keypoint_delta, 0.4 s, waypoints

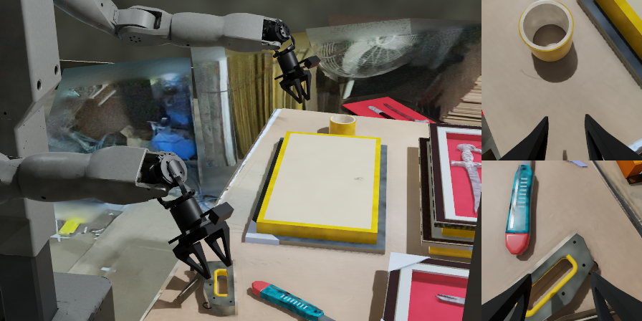R -48 822 1261, 49 76 -42, -65 -1 -76, 61. L 191 801 2161, 39 85 -36, -69 1 -73, 37. Base. Camera 892, 0 42 91, 100 0 0

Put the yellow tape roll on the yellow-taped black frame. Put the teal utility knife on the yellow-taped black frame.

R500500500503500503497500496 L500500500497500497503500503 B520501500
